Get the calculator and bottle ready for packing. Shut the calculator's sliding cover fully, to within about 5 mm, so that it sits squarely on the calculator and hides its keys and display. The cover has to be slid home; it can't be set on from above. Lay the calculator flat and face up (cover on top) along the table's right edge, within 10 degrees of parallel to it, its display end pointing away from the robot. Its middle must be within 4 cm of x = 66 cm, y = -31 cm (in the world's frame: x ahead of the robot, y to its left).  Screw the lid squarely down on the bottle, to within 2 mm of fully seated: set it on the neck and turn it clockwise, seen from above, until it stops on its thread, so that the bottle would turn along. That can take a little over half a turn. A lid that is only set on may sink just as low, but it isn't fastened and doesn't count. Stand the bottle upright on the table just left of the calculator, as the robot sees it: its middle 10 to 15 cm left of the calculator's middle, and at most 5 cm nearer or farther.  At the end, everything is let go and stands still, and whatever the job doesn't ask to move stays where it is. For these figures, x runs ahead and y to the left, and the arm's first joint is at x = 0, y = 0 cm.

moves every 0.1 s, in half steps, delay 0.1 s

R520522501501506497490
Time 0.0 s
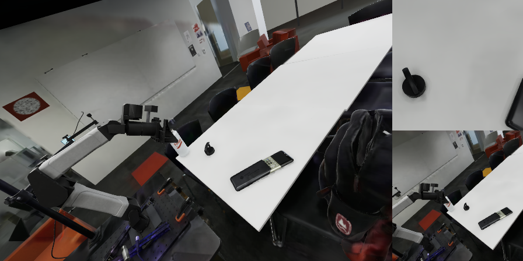C528 R430575389556567550566501425073

R542544502502512495490
R559566502502518495500
R547564498500516500500
R552566500499518498489
R557566503500520496489
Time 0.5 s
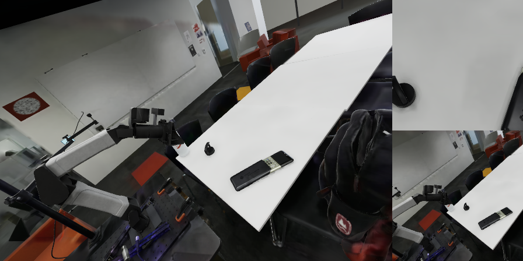C528 R436582389560564548562501421060

R567576501502524495500
R551566498501520497500
R551566498501520497488
R556564501502520495488
R567574501504522494500
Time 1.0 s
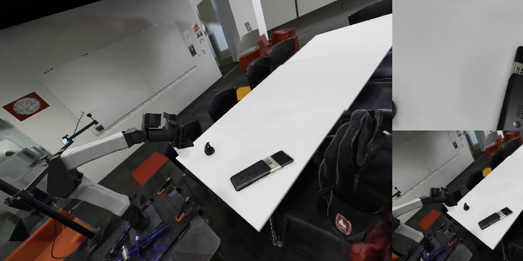C528 R446591390566562542554500416042

R550568495501520497500
R547568494501520497491
R552564496502520495491
R550562497502520495500
R553576491501522497495
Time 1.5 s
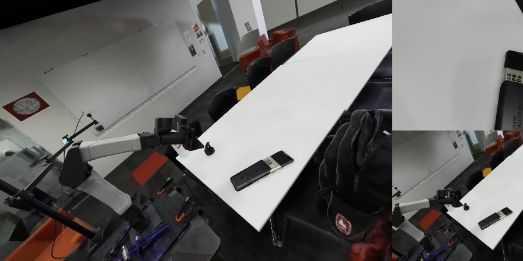C528 R456601391573558536545500411033

R555580491501524497492
R546566492503520497500
R548570491503522497496
R553570491502522495493
R542558491502518495500
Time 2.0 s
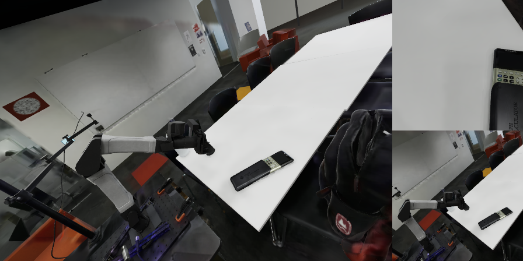C528 R466613391578556529535500406019

R544562491501520497496
R552556494504522494493
R566562497505524491493
R569572495503524492500
R567570494503524492494
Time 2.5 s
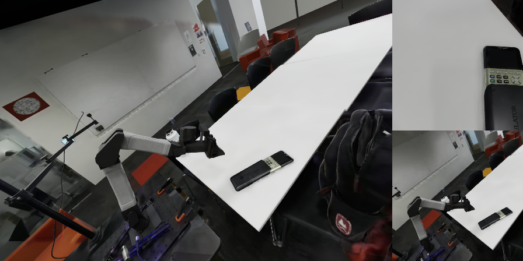C528 R475625391581554521526499403007

R568566496505524491500
R564566502505520491494
R561568505503518492500
R553570502502512495500
R545566499501510497500
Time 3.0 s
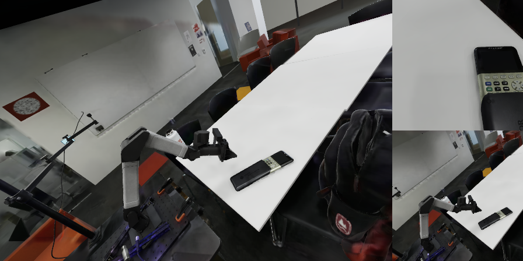C528 R487638393585551514516500401000

R532552493500506500500
R528544489
R523540488
R522542491
R511540491
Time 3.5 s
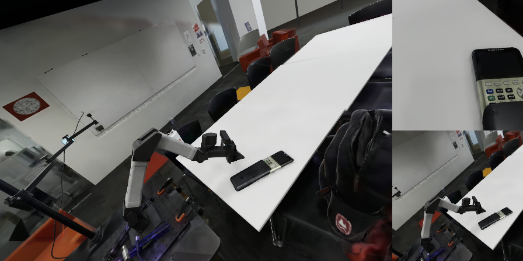C528 R494645393587549512513501401000

R505542491
R503540492
R507540495
R506542493
R505542491
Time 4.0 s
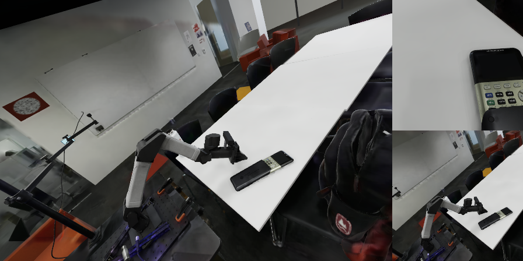C528 R497647393587548511512501401000

R503542492
R501538491
R497534493
R495530493
R493530494
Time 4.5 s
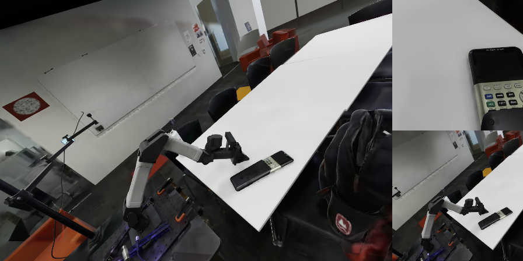C528 R499649393587549511512502401000

R493530494
R493528494
R495520493
R498508496
hold
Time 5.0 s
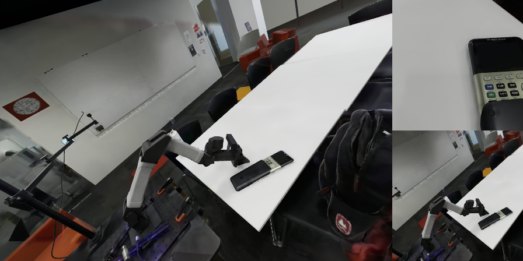C528 R498653392586550511512500401000

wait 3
R502488495501500497500
R504478488502498495500
R505482481502496495500
R504486472
R503488466
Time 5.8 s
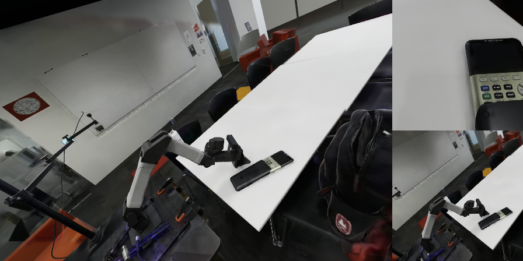C528 R499653390586550512513500401000

R503486464
R502486462
R502486456501498497500
R503488443
R503490434496502502500
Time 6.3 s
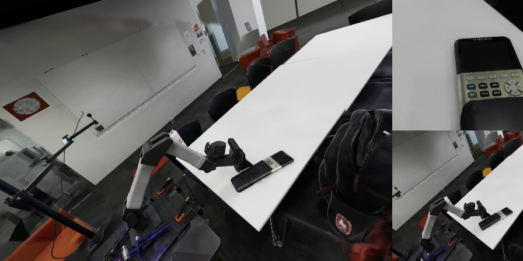C528 R499654385586549515516502401000

R506492430494504502500
R508488436
R513484441
R514484438497504499500
R509486453
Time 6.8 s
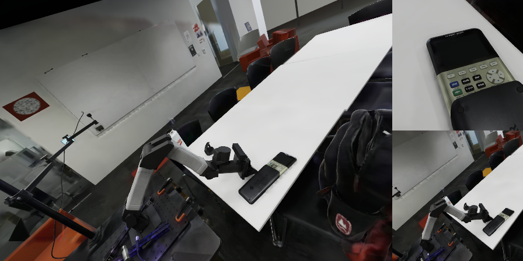C528 R502655373585550514515502401000

R504486468
R486474497497500503500
R472462516496500506500
R468424528495494504500
R472388537496488502500
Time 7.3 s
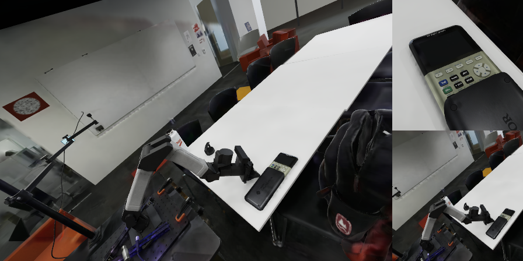C528 R501655369585552512513501401000

R463398511495480504500
R449428476492474512500
R435474453490474519500
R429514436487476527500
R427524437488476529500
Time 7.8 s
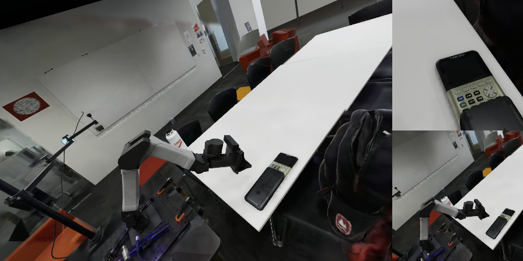C528 R497638368582553521525499403000

R426516446489472526500
R430502451492470523500
R435492451493470520500
R436492450493472520500
R433496452493472520500
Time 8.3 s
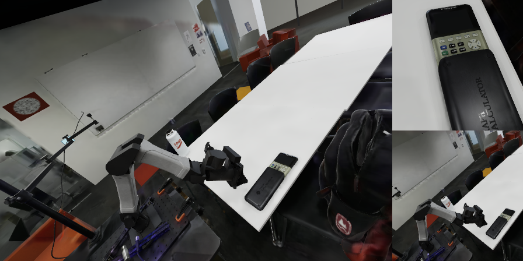C528 R487642355570566527537498407000

R426500452494472522500
R440492443494474518500
R455480432494474511500
R472470425493476505500
R481468449494480502500
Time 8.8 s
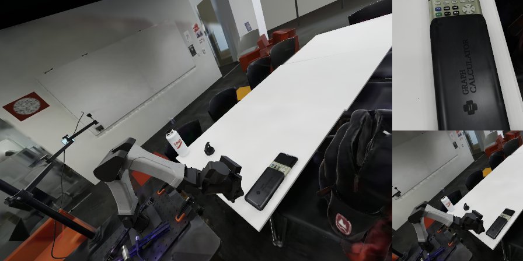C528 R479642341560573533549499413000

R487494469496484502500
R486516482499488503500
R483534490500488504500
R481544490499492509500
R485546495499496509500
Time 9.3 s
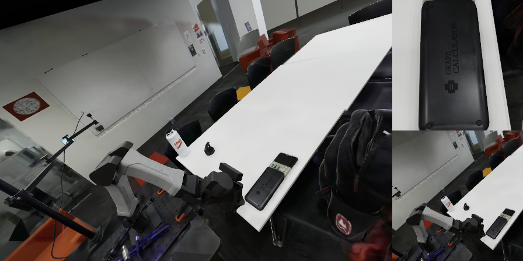C528 R477644334556575536555498416000

R493536505
R503524512
R507518512
R508512510
R509510511
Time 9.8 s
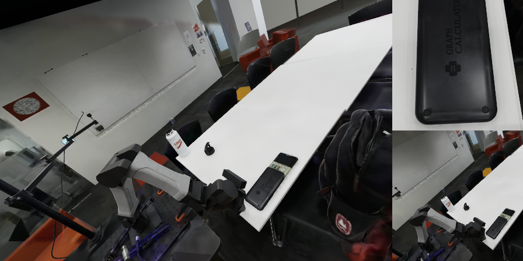C528 R475651333553577536555501417000

R507510512
R507514512500498500500
R507514512
R506508510
R504502509
